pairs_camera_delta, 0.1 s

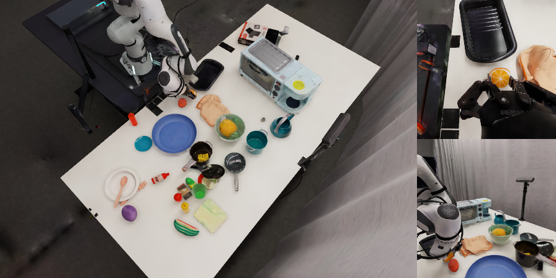R -103 -270 1659, 33 7 94, 74 60 -30, 48. Camera 1380, 0 -45 -89

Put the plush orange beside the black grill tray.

position x=-3 y=-1 z=+2 rotation rx=-0.1 ry=-0.1 rz=+0.0 grip=-40
